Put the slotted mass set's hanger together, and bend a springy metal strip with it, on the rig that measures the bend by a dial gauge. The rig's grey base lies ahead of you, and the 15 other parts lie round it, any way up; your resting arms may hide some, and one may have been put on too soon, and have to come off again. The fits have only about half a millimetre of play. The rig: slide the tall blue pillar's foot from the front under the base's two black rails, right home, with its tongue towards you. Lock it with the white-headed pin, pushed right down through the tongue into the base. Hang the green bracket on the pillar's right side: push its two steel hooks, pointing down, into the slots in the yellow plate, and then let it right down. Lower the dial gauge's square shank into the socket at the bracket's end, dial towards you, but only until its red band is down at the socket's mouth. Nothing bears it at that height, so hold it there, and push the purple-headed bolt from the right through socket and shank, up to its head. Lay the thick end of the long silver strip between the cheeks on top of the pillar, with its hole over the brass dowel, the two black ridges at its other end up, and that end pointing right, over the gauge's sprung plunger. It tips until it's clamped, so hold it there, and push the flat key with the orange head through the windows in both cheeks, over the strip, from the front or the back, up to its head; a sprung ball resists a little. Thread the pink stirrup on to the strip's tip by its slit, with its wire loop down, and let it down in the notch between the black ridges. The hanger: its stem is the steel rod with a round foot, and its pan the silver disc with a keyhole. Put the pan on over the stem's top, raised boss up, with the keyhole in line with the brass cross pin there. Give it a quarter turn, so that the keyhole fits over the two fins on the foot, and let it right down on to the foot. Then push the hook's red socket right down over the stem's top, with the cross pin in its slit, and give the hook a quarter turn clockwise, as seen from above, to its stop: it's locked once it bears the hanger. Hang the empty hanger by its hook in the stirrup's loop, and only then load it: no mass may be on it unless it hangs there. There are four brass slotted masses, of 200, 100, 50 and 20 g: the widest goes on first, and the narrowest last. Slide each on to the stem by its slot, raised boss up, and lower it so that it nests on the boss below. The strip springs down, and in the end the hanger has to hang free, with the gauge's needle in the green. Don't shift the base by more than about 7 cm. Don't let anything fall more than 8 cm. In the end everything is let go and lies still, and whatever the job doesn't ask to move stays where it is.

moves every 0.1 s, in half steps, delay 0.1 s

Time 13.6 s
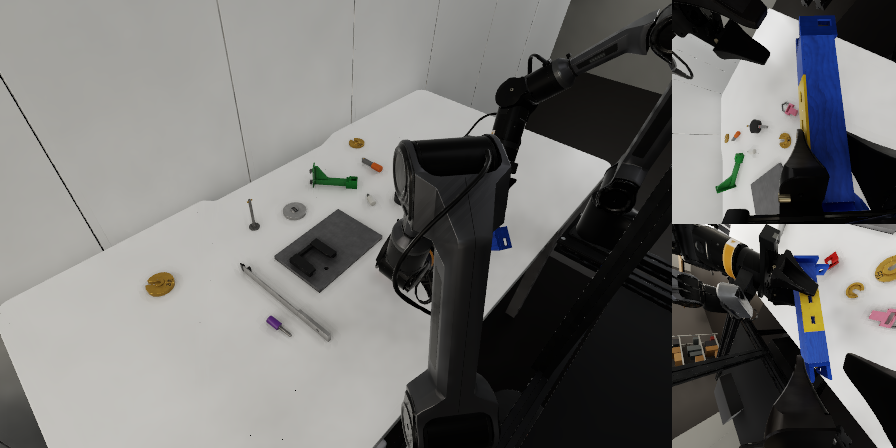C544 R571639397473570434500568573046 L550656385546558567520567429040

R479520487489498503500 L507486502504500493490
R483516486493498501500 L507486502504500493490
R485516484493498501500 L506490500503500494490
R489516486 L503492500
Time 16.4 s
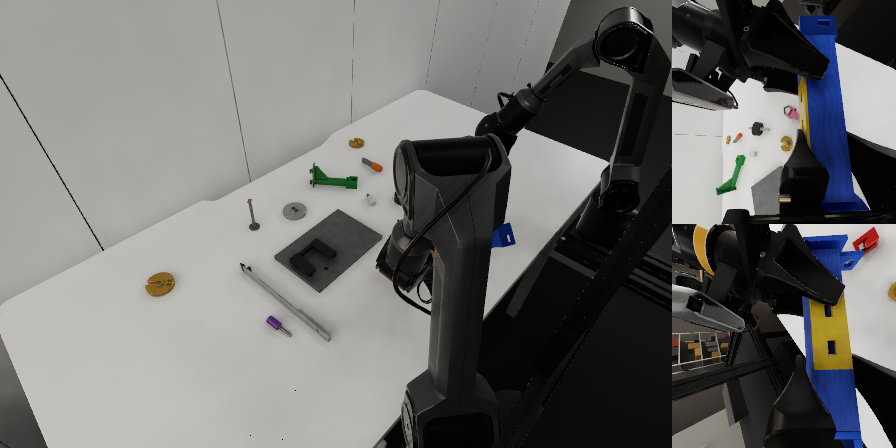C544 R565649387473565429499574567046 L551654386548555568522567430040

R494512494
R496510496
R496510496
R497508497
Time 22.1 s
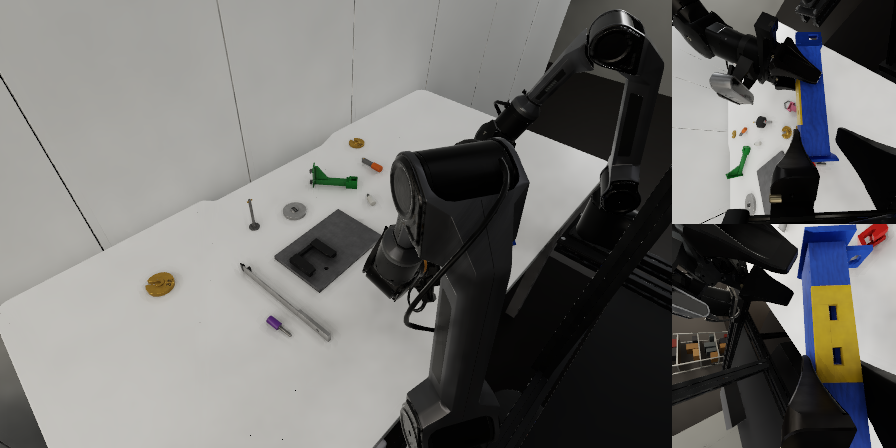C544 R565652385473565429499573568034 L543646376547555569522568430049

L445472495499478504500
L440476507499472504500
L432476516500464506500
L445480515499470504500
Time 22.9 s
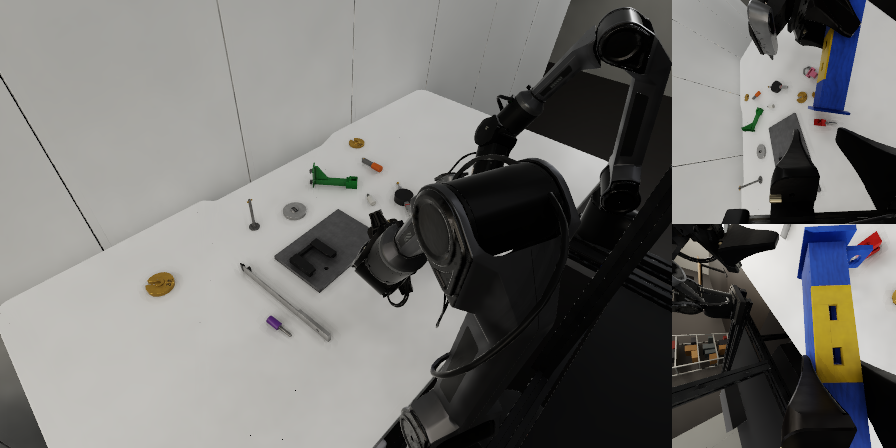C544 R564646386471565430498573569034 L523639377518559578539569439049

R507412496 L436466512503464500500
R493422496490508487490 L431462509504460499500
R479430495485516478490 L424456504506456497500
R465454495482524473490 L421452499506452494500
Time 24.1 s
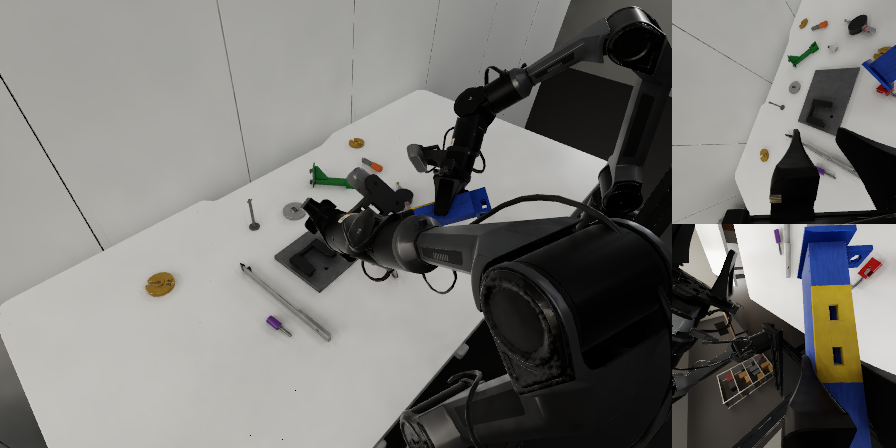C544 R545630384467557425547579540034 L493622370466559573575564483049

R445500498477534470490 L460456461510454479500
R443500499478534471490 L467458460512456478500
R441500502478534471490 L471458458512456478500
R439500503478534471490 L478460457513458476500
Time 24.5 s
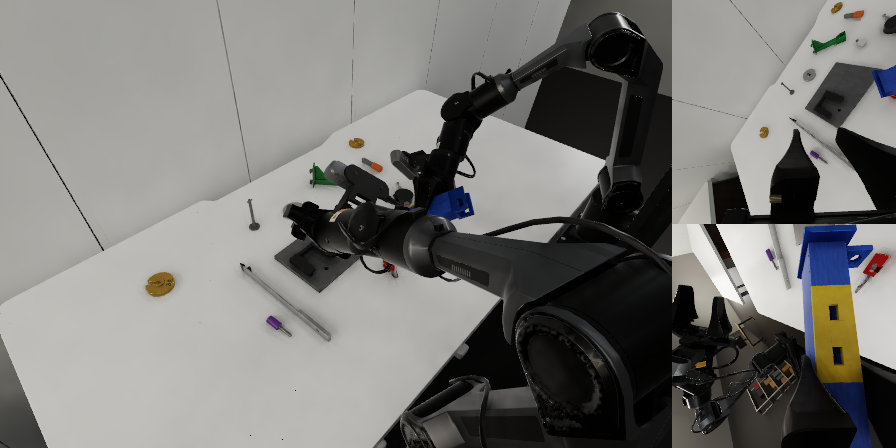C544 R537631384463554424564574521034 L488617363456561566583555505049

R441502502478534471490 L482462456512458475500
R441502502478534471490 L491464456513460473500
R441500502478534471490 L497464456515462472500
R441500502478534471490 L504466458516464471500
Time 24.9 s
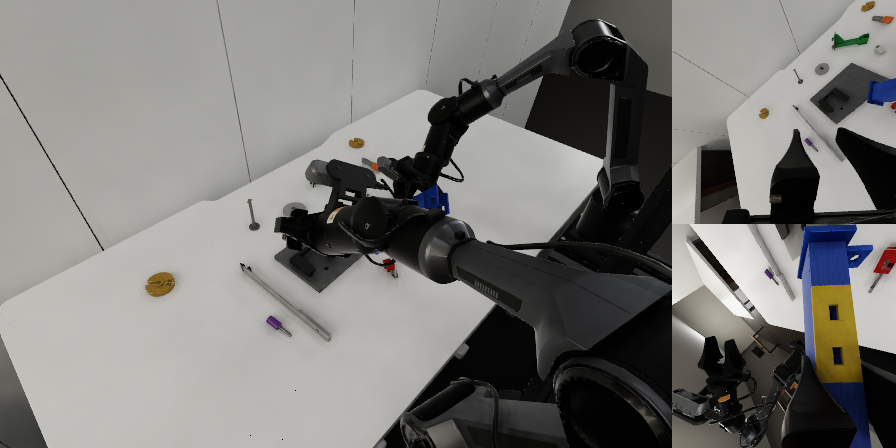C544 R528632383458551425577563500034 L486612356450565558587543526049

R442500503478534471490 L509466458515464469500
R442500503478534471490 L518468458516466468500
R442500503478534471490 L523470458518466466500
R441498502478534471490 L532472461516470465500
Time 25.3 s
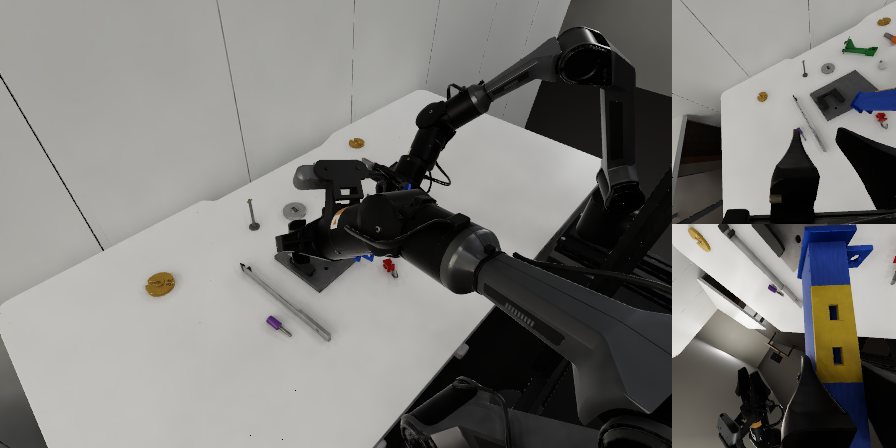C544 R519633383453550427585549479034 L489609348451570553585525545049

R441498505478534471490 L537472464518470464500
R441498505478534471490 L544470465518474464500
R442498503478534471490 L549470467518476464500
R442498503478534471490 L534476481512484475500
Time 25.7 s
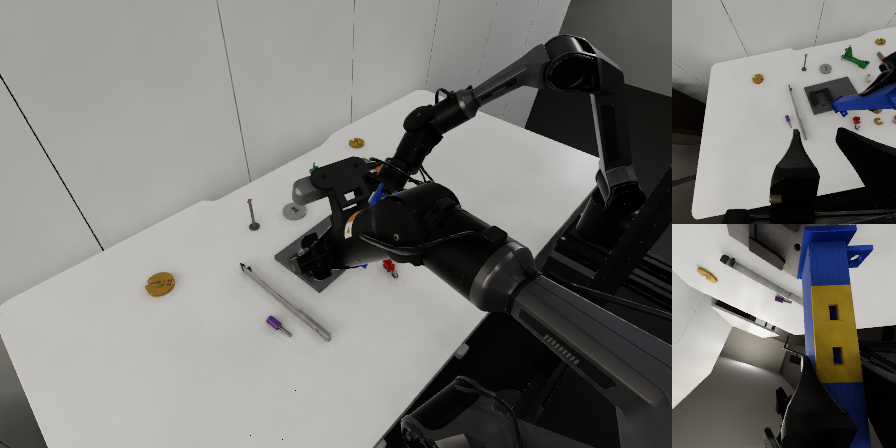C544 R510633383449550430586532460034 L496605342458575551580505559049

R442496503477534470490 L519482493509492486500
R442496503477534470490 L504486501506496494500
R442496503476534473490 L500486503
R459496503485526481490 L499486504
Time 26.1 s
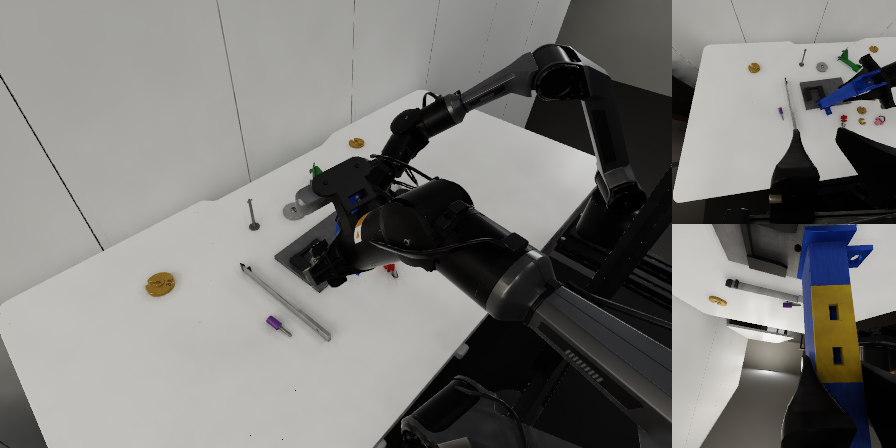C544 R501634383445550433581512443034 L498605340461577551578498563049

R466502505488522484490 L499486504
R469506505489520486490 L500488503
R469506505488518487490 L500494503
R477508505492514491490
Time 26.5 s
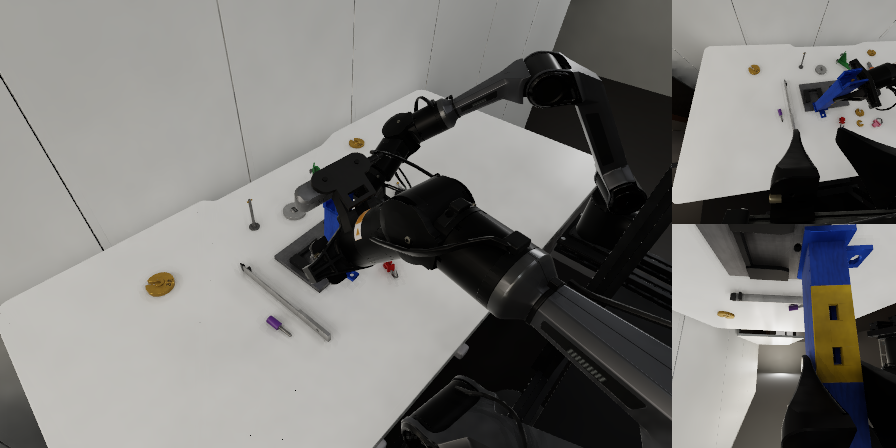C544 R497636383443551435576502435034 L498603341461576552578497563049

R484508507496510496490
R490508507497508500490
R491506508497506500490
R491506508
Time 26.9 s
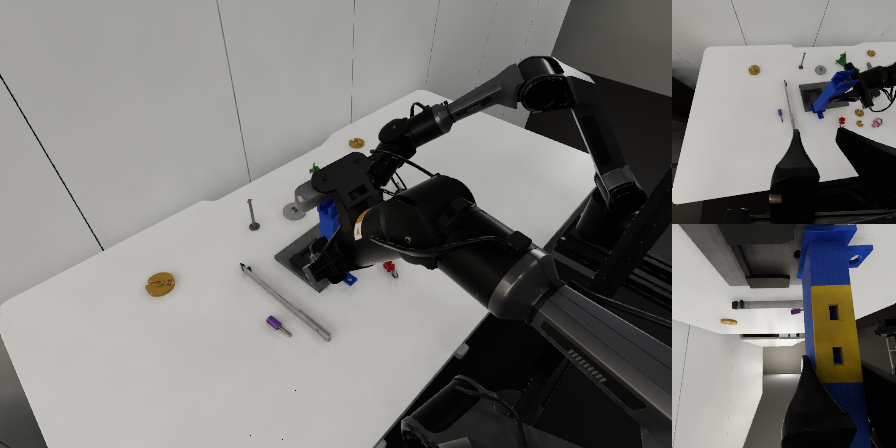C544 R495639383443551436574500433034 L498603341461576552578497563049

R494510508
R494504508
R494498508
R496498510
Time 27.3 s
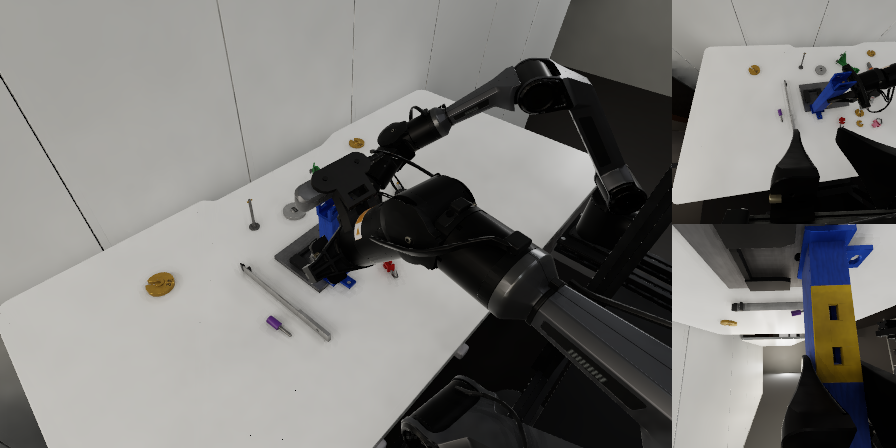C544 R495640383443551436574499433034 L498603341461576552578497563049

R496498510
R496498510
R497498508
R497498506
R499498504
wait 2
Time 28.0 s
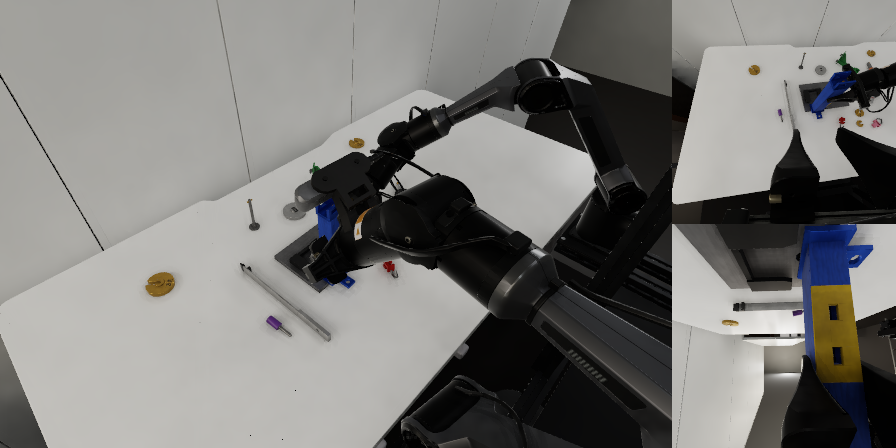C544 R495640383442551436573499432034 L498603341461576552578497563049

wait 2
R499500504499502501490
R494500508
R496504507
R499508504
R497506500500500503504
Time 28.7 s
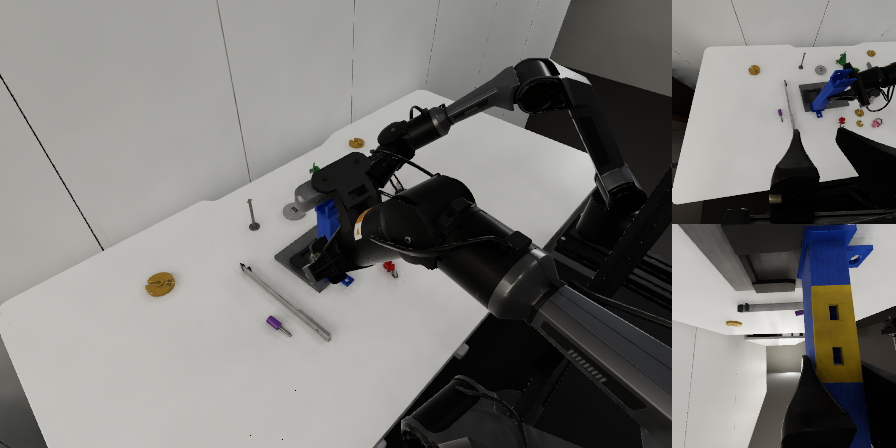C544 R494640385441550437572499431034 L498603341461576552578497563049

R497506497
R500504497501498501508
R501504499
R503504497501498501514
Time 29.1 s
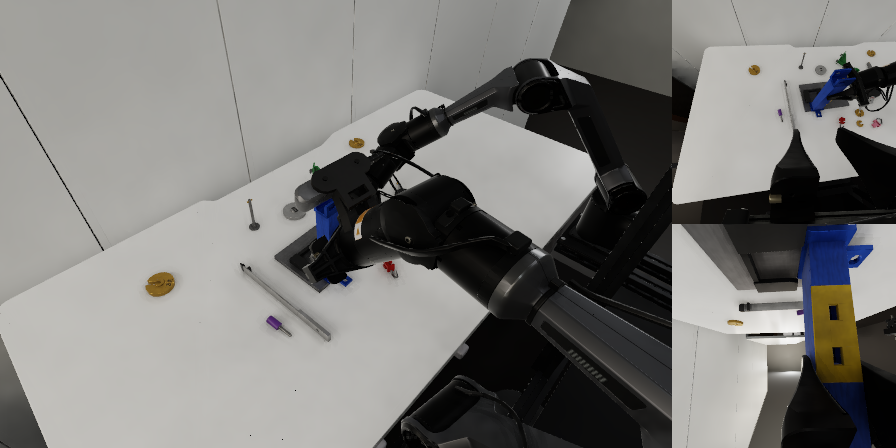C544 R494640385440549437572499430034 L498603341461576552578497563049

R503504497
R503504497501498501496
R504506499501498499490
R504506499
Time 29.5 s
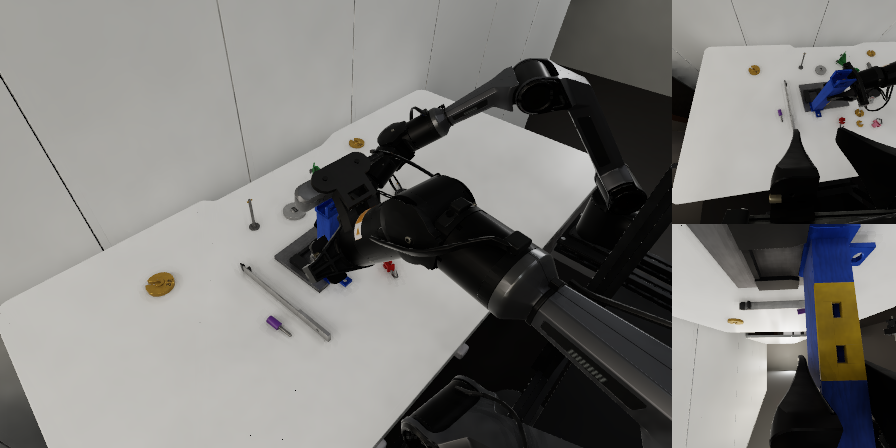C544 R493640385439549437572500431037 L498603341461576552578497563049

R504504499
R504504499501498499511
R506504500500498500511
R511498509499500499506
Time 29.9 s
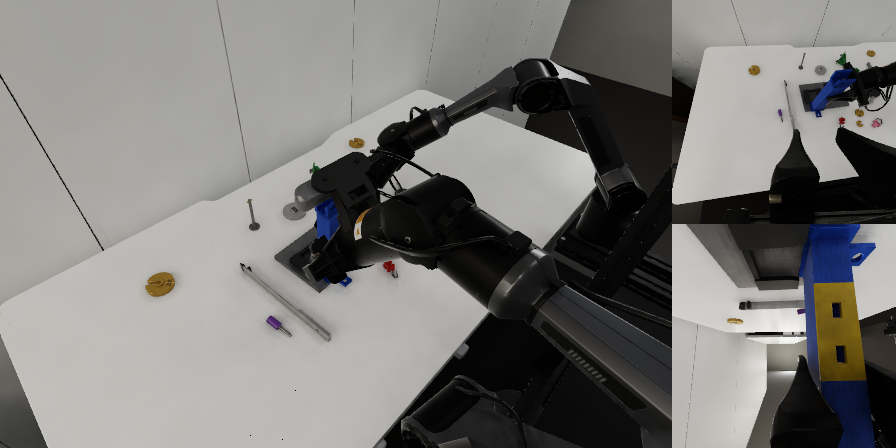C544 R493640385439549437572500431047 L498603341461576552578497563049

R521490516
R522486520
R521484522
R518488516
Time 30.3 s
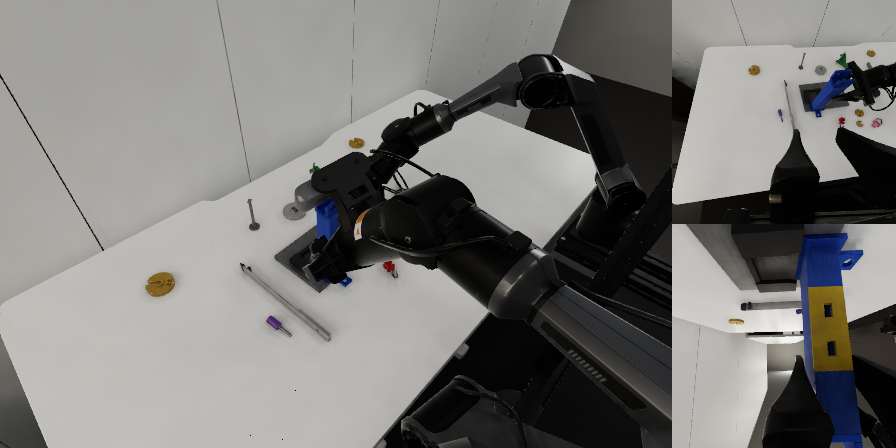C544 R496638388439549437572499430048 L498603341461576552578497563049

R514494509
R513496507
R513496507
R514494509
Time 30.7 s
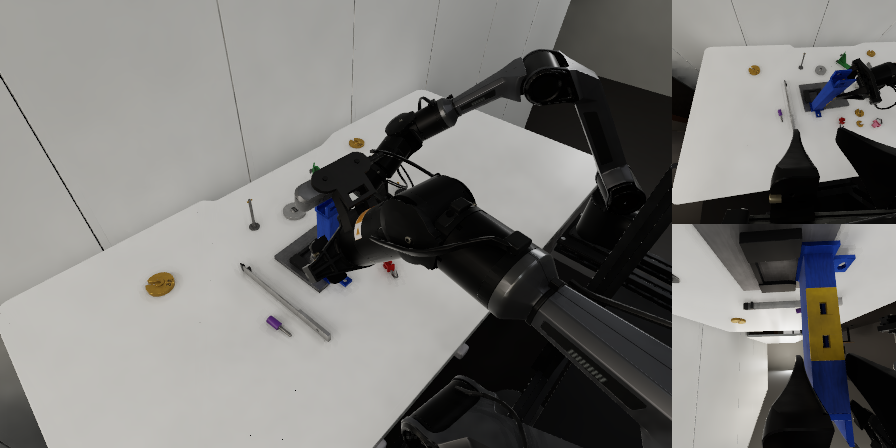C544 R498637389439549437572499430048 L498603341461576552578497563049

R515492510
R513494507
R508496503
R506500500
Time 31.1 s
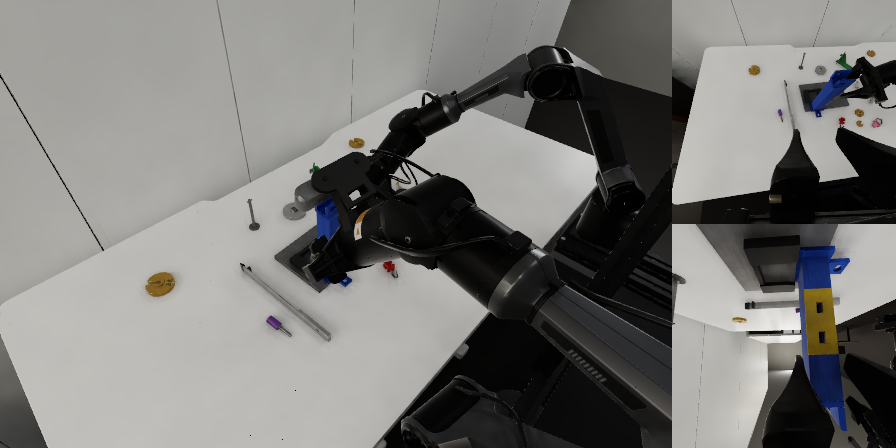C544 R499636391439549437572499430048 L498603341461576552578497563049

R504500499
R504500499
hold
hold
hold
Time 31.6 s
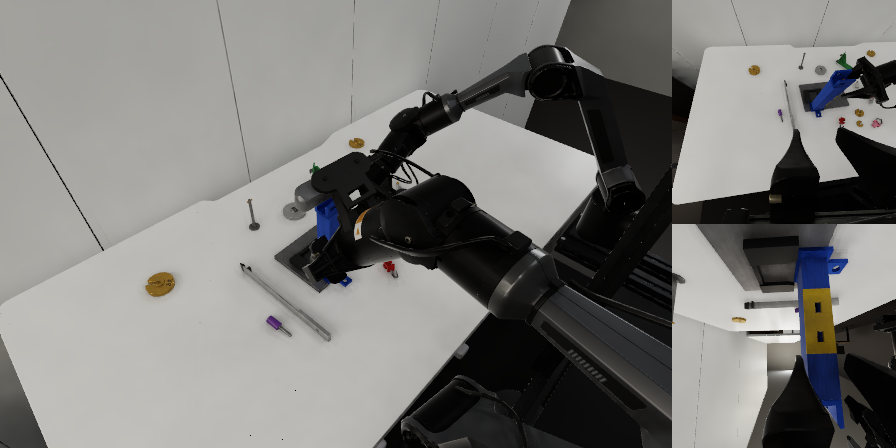C544 R500635391440549437572499431048 L498603341461576552578497563049

hold
hold
R512490516 L505520514504496496492
R526480530 L509540530510492490492
R543474539508496500500 L519558540516490485485
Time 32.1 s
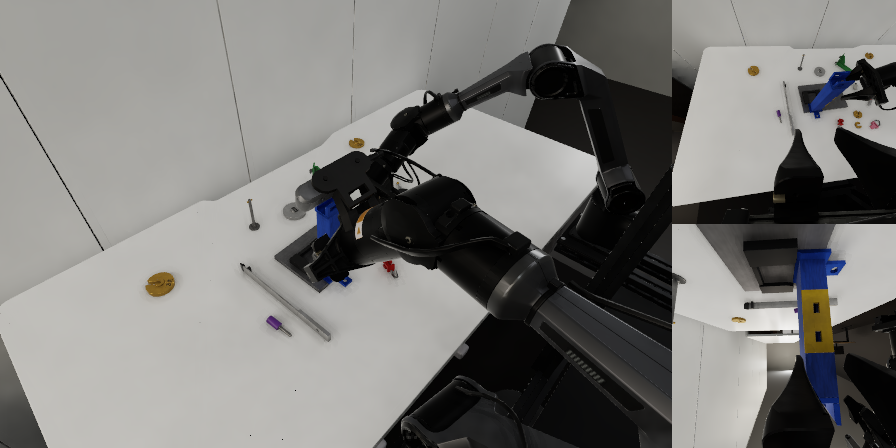C544 R502634393440549437572499431048 L498604343461574554576494564042

R549472539517492500500 L527568546519488479488
R546478531518490502500 L527566543516490479495
R542484523521488502500 L529560550515492478488
R542490518524486502500 L530558557515494475488
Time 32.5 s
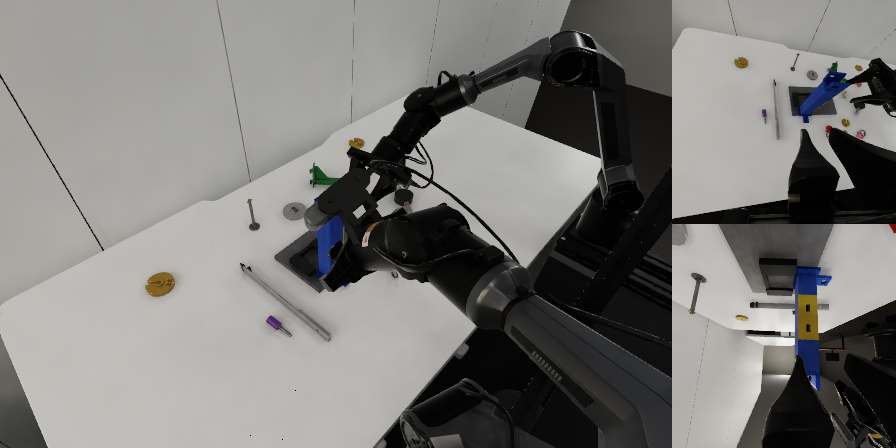C544 R509629399442554439576507435048 L503613350465572560571478567025

R539494515524486502500 L530554560515494475494
R539494515527484502500 L527556563515494475489
R539494518527484502500 L524558566515492472490
R538494516527486502500 L520554561512492475500
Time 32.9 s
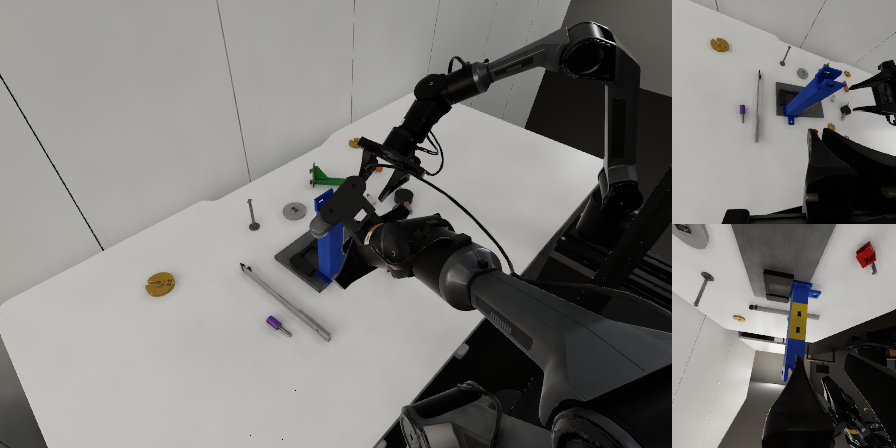C544 R516627401447562442581517444048 L506621361473570566564462567008

R538492516527486502500 L517558558512488475492
R539492518528484503500 L514564558512484475492
R536494518525486503500 L512562553510484476500
R536494518528486503500 L508568548510480479500
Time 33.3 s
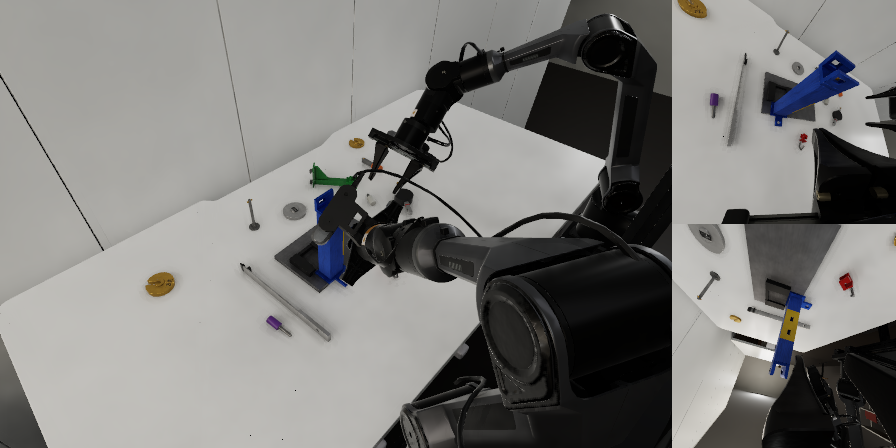C544 R523625404450569447585527454048 L508630372478569569553449568000

R538494519528486503500 L505574543510478479500
R534494518527486502500 L501572535509478483500
R534492520528486503500 L497576525509476483500
R538492522528486503500 L494582520509474486500
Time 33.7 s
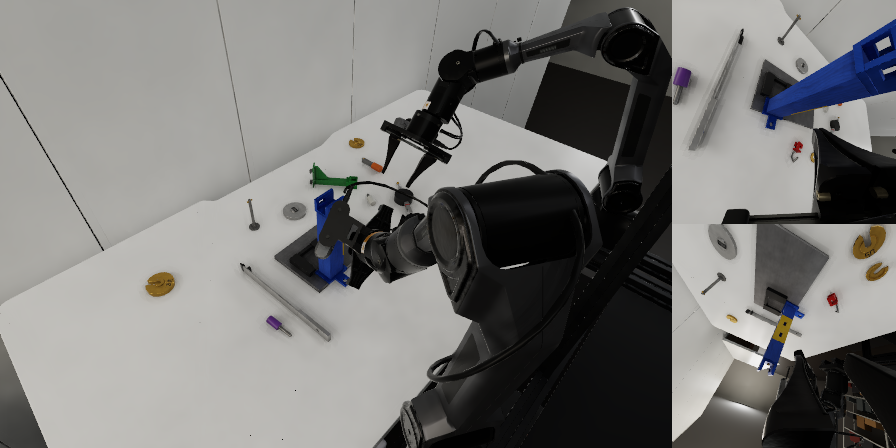C544 R529624407453576454588534466048 L508641380476567570539440570000

R535494519525486503500 L493578513507476490500
R536494520528486503500 L487580504507474493500
R538492522531484503500 L483584497506474497500
R532492519527486502500 L486572491504478499500
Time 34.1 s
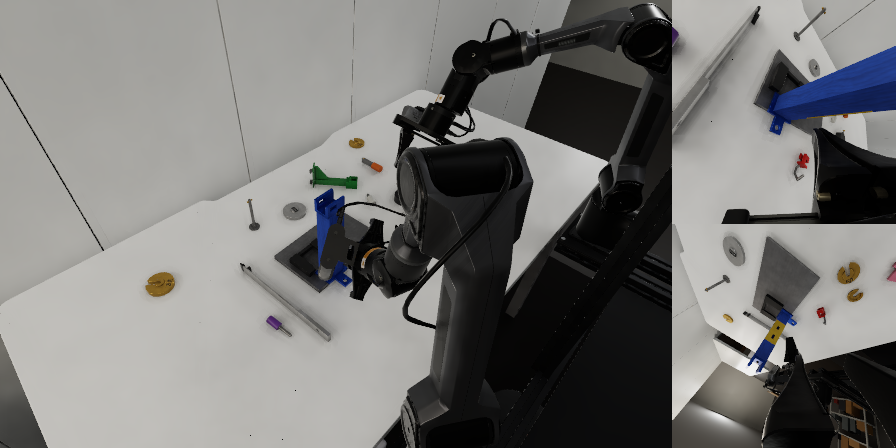C544 R536622410455581462590540480048 L506654383469564570525435571000

R535490522531484503500 L487562493503484500500
R542490523535482505500 L487558498501490501500
R549488525539478506500 L490550501
R550486526539478506500 L493538507
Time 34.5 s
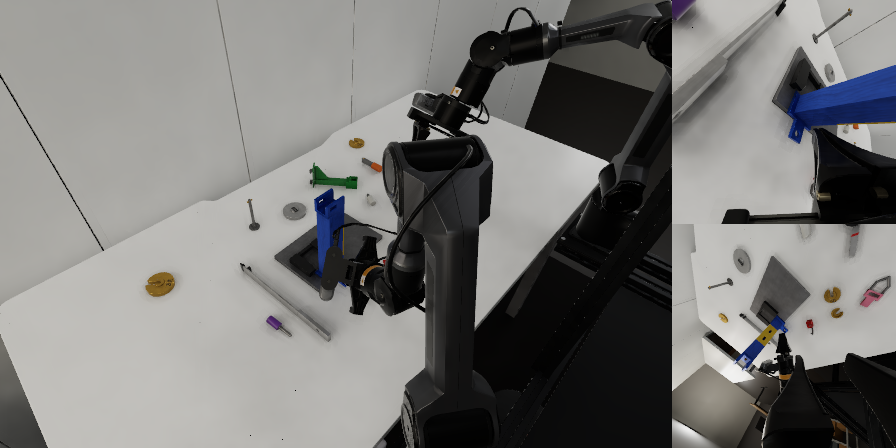C544 R544620413457586473590543497048 L504664383464563569520433572000

R549484528541478505500 L496522504
R548484529542478506500 L499514499
R549484531542478506500 L500510494
R547484532542478506500 L501508496
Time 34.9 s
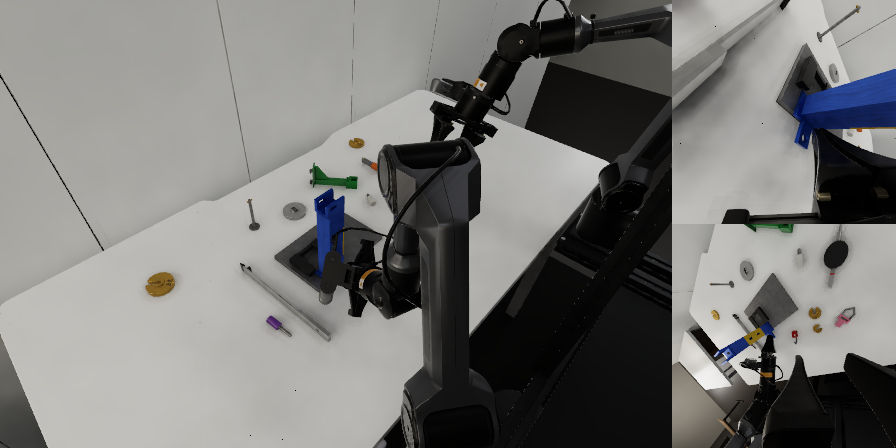C544 R554617417458590487588544518048 L503665384463562569520433571000

R546482533542478506500 L501508496
R545480535542478509500 L500508494
R543480533542476509500 L500508494
R542480535542476509500 L501506496
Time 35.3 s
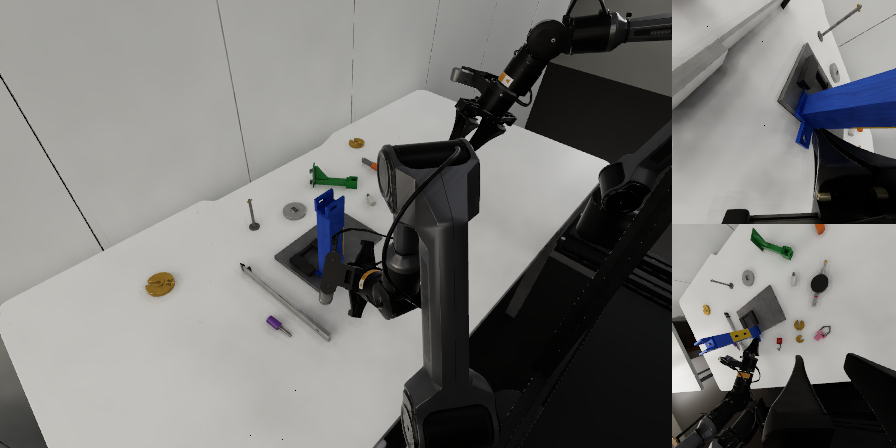C544 R563614421457590501583540539048 L503666383464563569520433572000

R542478535544478508500 L500502497
R542478535544478508500
R542476535542478509500
R542476535542476509500
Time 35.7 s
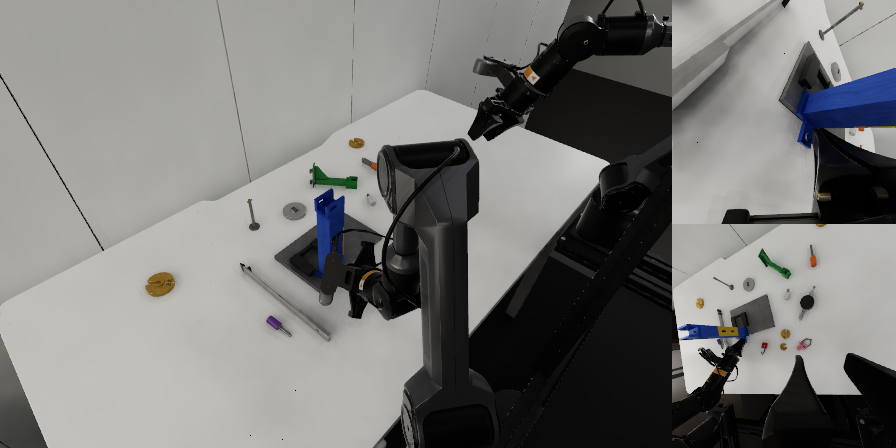C544 R572611426453587515576531557048 L503666383464563569520433572000

R524482524530484508500
R521484522528486506500
R518484522527486508500
R521484522527486508500
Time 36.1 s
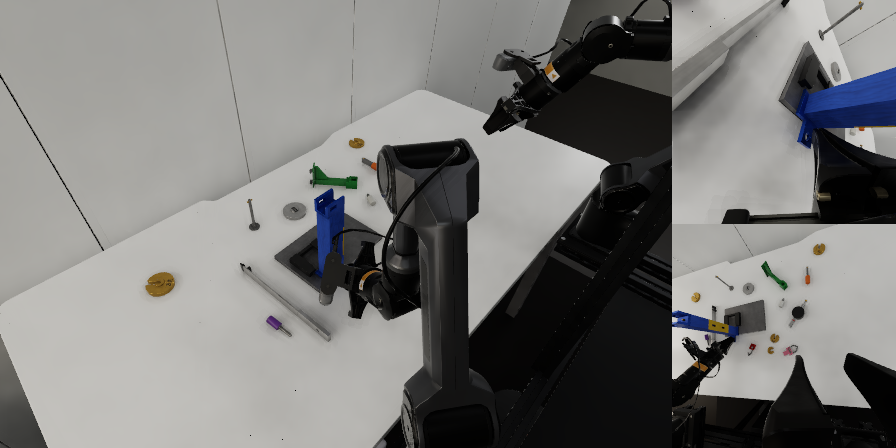C544 R579609429450583524570523568048 L503666383464563569520434572000

R511486517520490506500
R505486514517492506500
R504486513517492506500
R505486514517492506500
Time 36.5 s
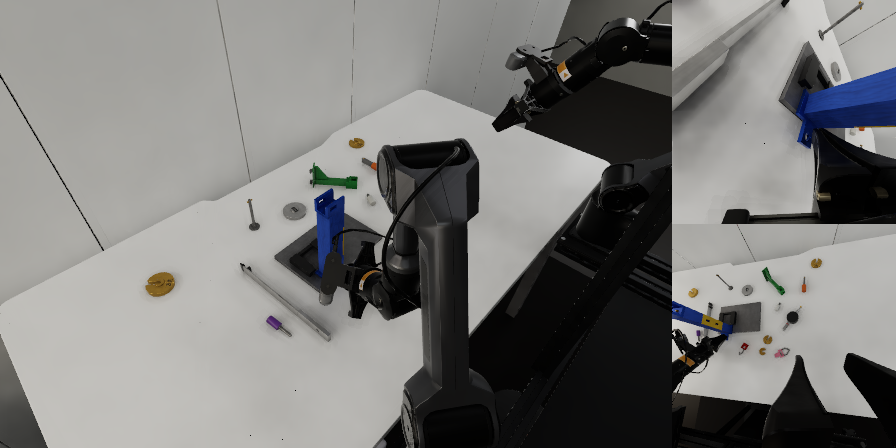C544 R582608430447580528566517574048 L503666383464563569520434572000

R505486514515492507500
R505486514515492507500
R503486511514492506500
R497486508510494507500
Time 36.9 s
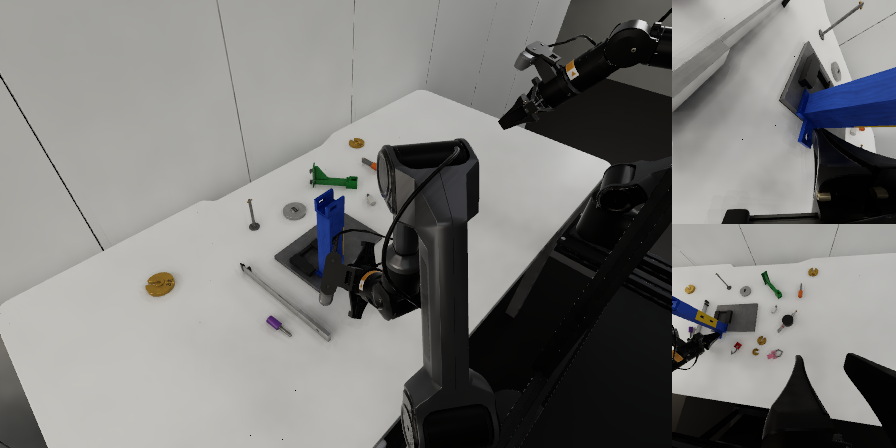C544 R585607432446578532562511578048 L504666383464563569520434572000

R493488507507496507500
R489490505504498507500
R487490504501500507500
R489490505501502507500
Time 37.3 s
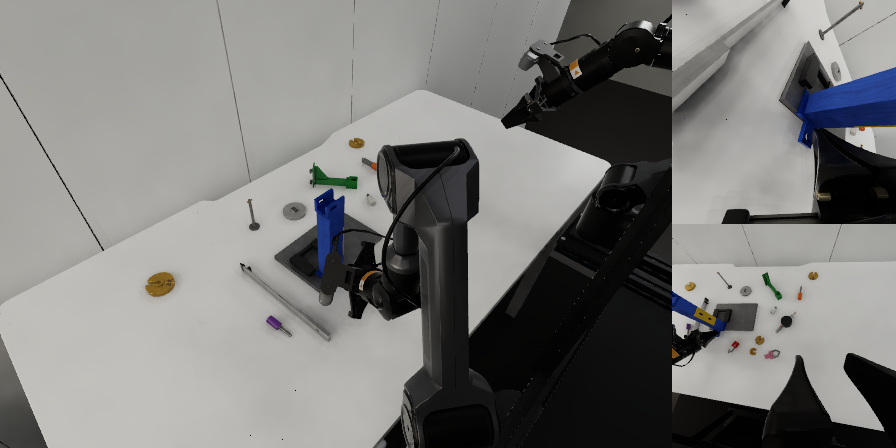C544 R586607433445577533561510579048 L504666383464563569520434572000

R487490504501500507500
R490492504
R494496503
R497498503
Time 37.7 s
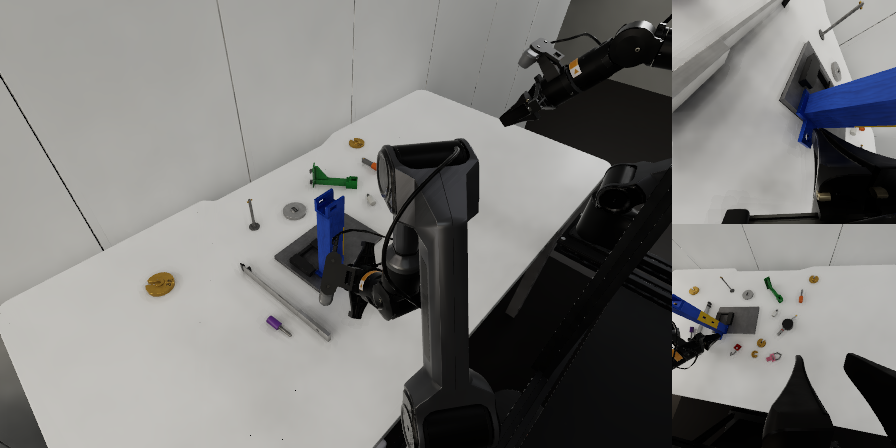C544 R585606433443575533561511579048 L504666383464563569520434572000

hold
hold
hold
L494500506
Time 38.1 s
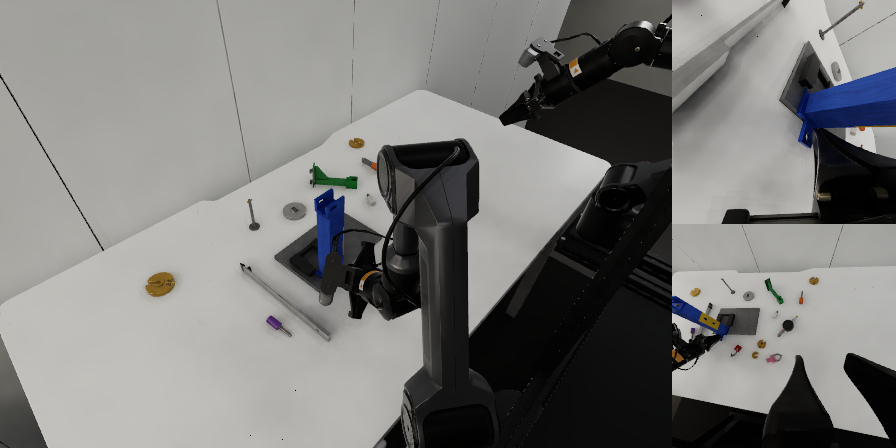C544 R585605433443575533560511579048 L504666383464563568520434572000

L486500511
L483500517
L484498521
L488498520
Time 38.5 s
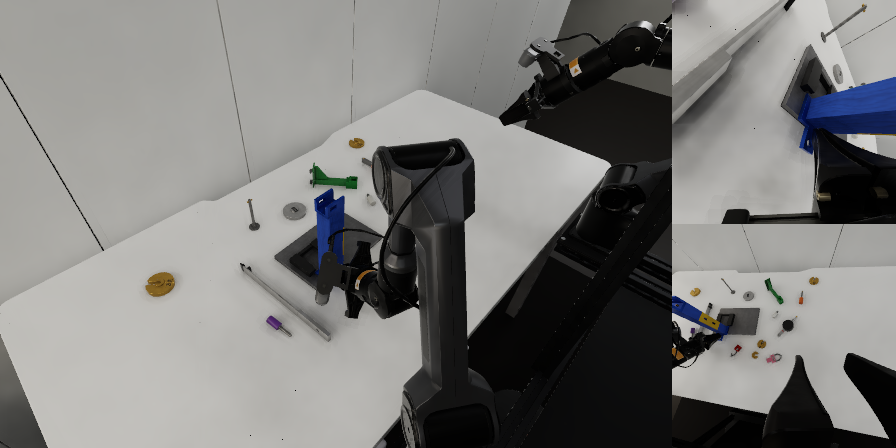C544 R585605433443575533560511579048 L501667384464564568520434573000

L487498518
L485498520
L484498521
L488496517
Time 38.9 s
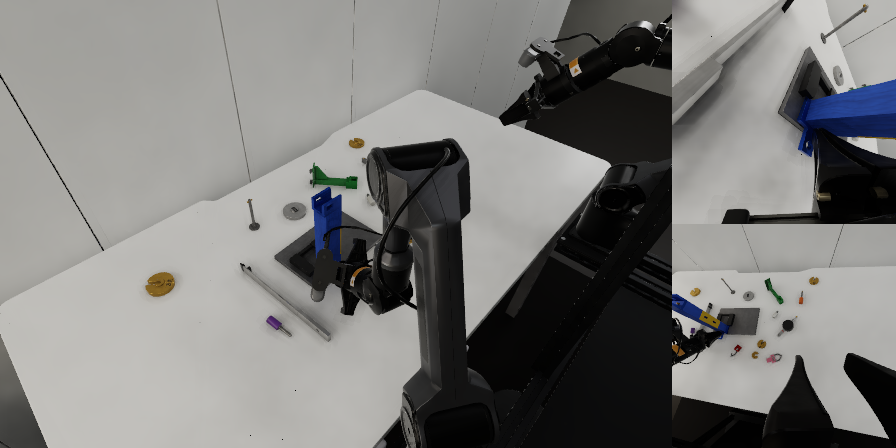C544 R585605433443575533560511579048 L499667386464564568520434573000

L494498514
L497498511
L497498511
L497498511
L497498511
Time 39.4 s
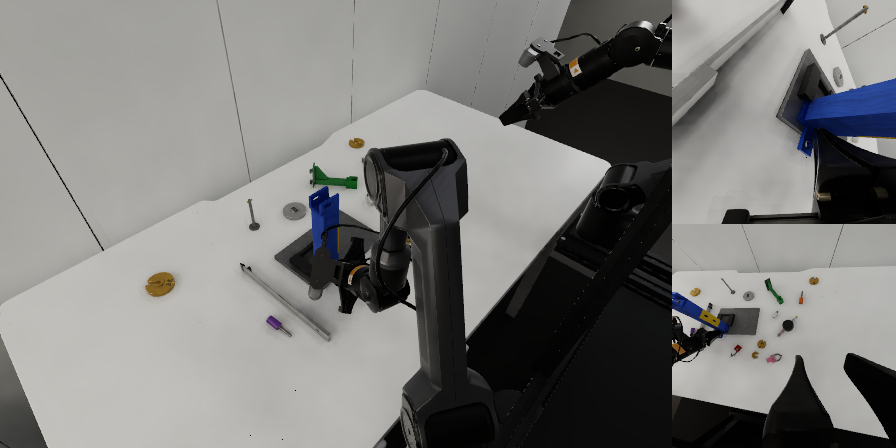C544 R585605433443575533560511579048 L499667386464564568520434573000

L497498508
L499500504
hold
hold
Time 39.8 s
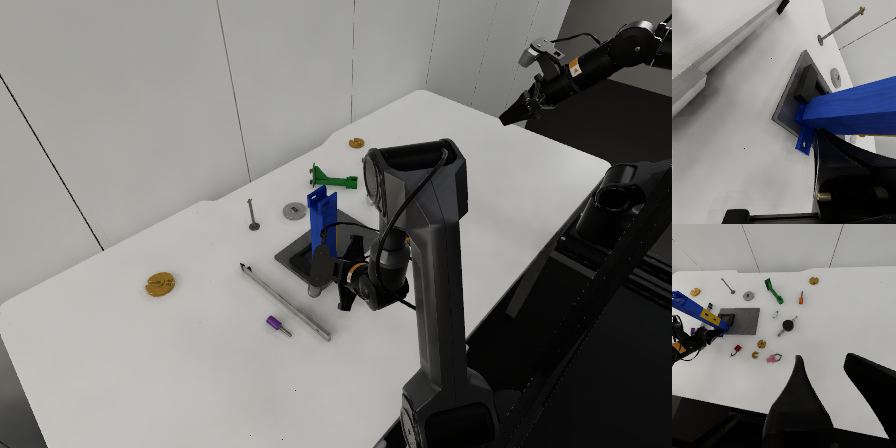C544 R585605433443575533560511579048 L498666387464563568520434572000

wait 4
L494500506
L487500510497500500500
L483500514
L481502515
L484502515
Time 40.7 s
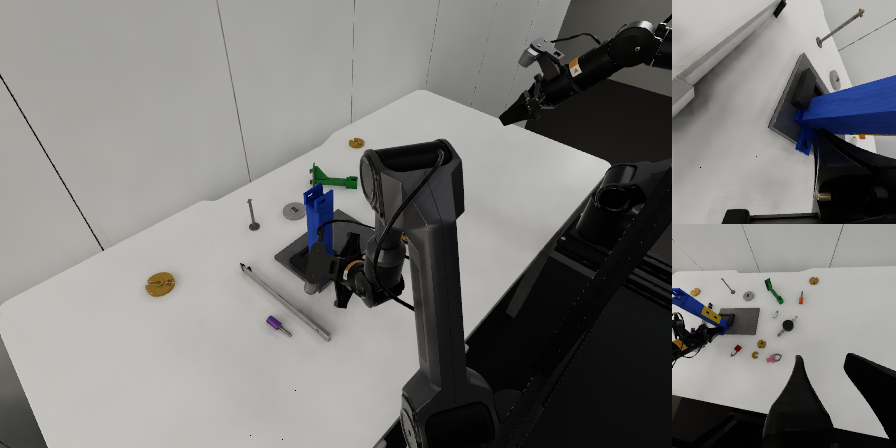C544 R585605433443575533560511579048 L496666390464563568521434572000

L484502515
L486504511
L487504510
L490506507
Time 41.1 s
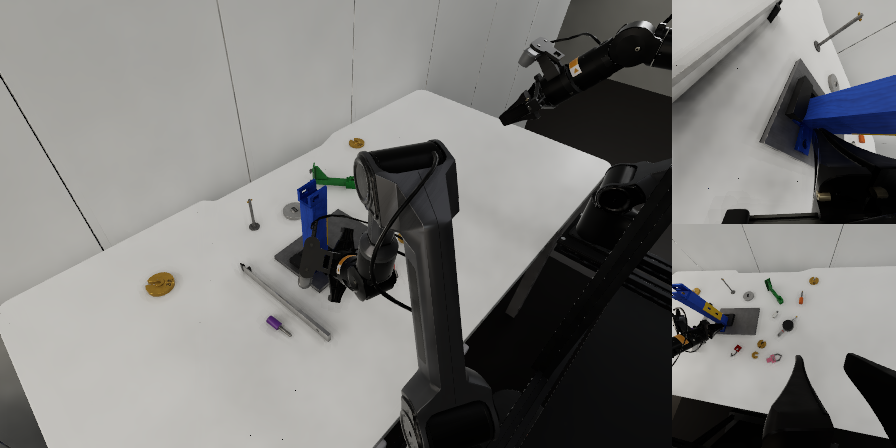C544 R585605433443575533560511579048 L493666392464563569521434572000

L490504507
L489504508
L489504508
L493504504
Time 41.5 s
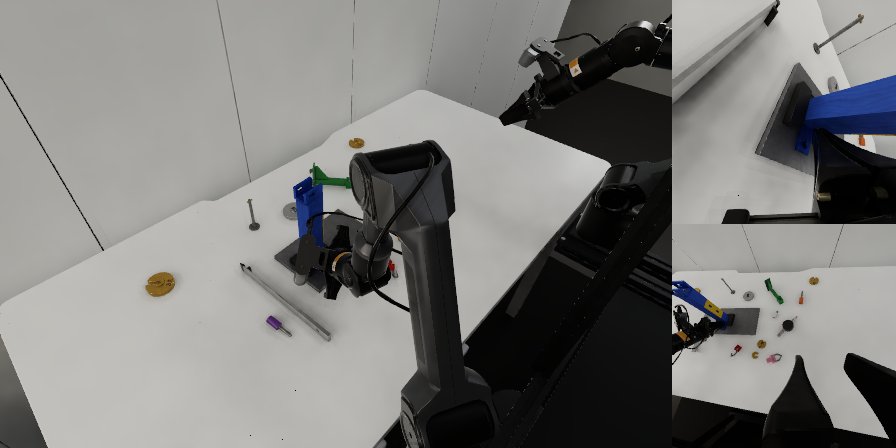C544 R585605433443575533560511579048 L492666394464564568521434572000

L494502503
L494500503
L496500504
L494500503
L494500503
L494498503
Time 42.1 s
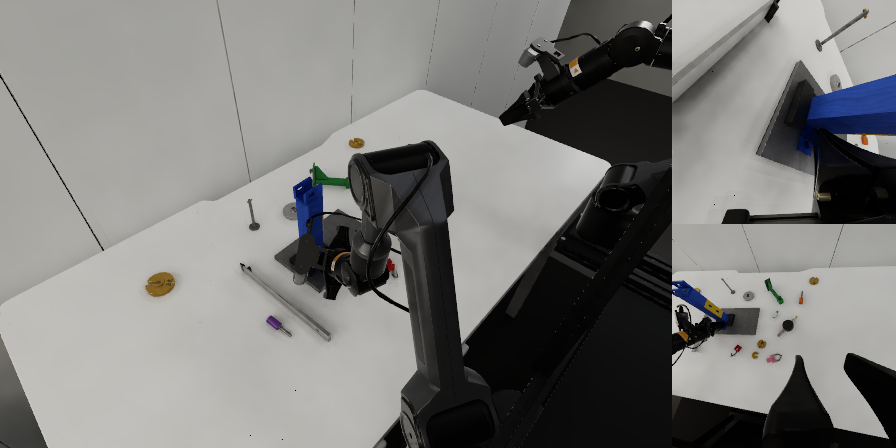C544 R585605433443575533560511579048 L492667394465565568521435573000

L494498503
L494498503
L494496503
L497496503
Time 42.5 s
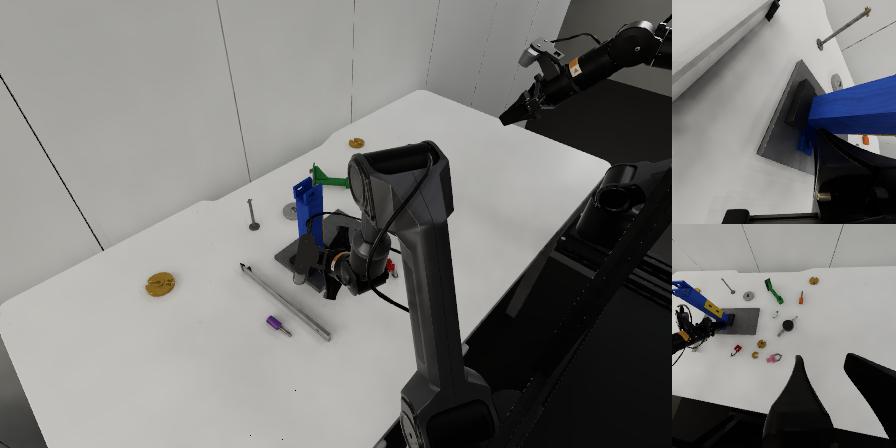C544 R585605433443575533560511579048 L492667394465565567521435573000

L497496503
L497496503
L499498501
L500500500500500500500
L507498493501500501500
L514496489504498501500
L517488481
L522482474
L527478468
L532480464
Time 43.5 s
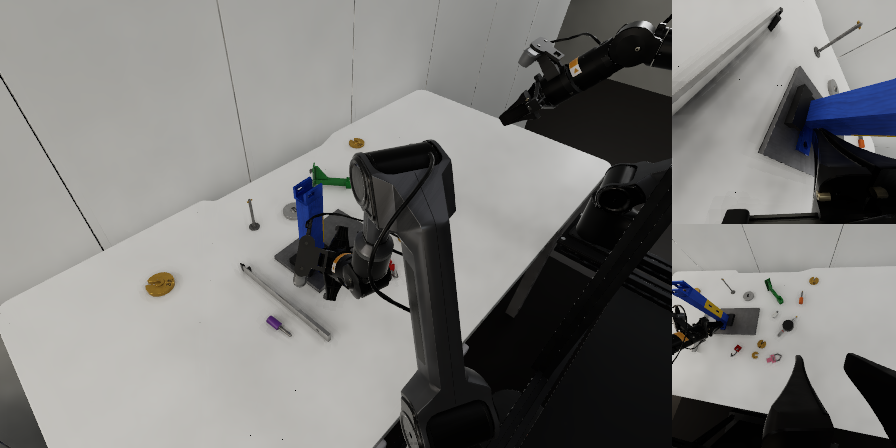C544 R585605433443575533560511579048 L491664392462562568519433572000

L533490471496506499500
L530498479494506497500
L527502485494506497500
L526504486494506497500
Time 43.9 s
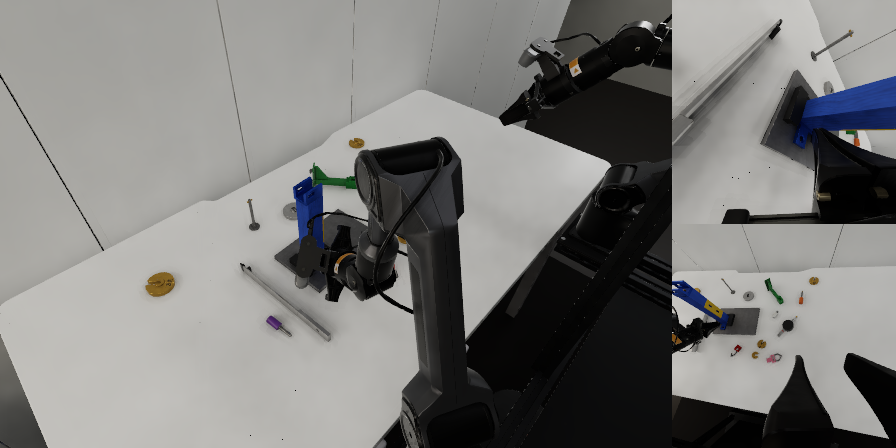C544 R585605433443575533560511579048 L492661390461562569519433571000

L524508485494506497500
L526508484494506497500
L521508488494504497500
L514504495
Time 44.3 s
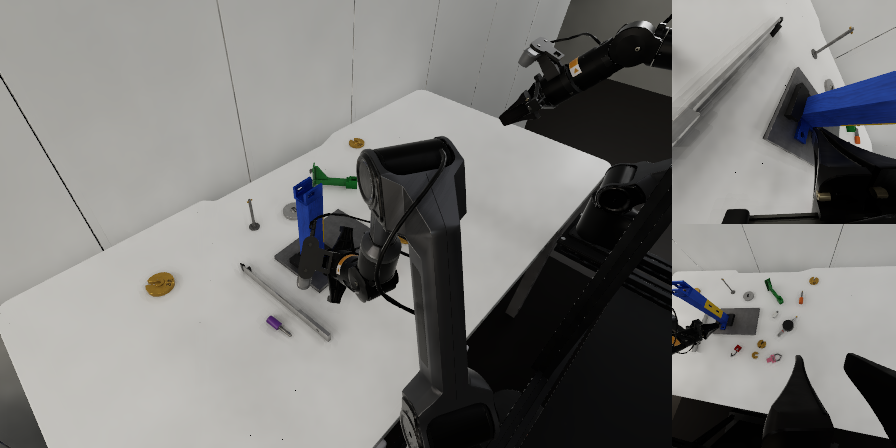C544 R585605433443575533560511579048 L494662388463563568520434572000

L507502496
L503502497
hold
hold
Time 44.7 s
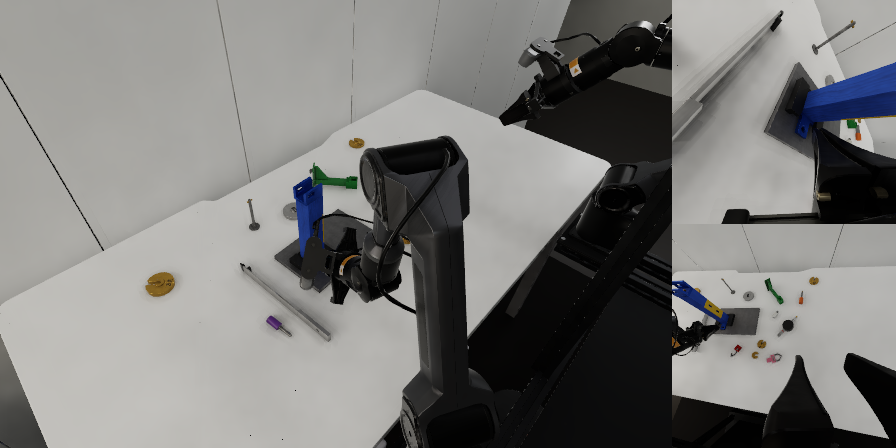C544 R585605433443575533560511579048 L495662388464564568520434573000

hold
R487510501506488492489 L507488485
R474522502513476485489 L516474468
R469524505519468482489 L513448465496506504500
R467526506519466482494 L506432469491512508500
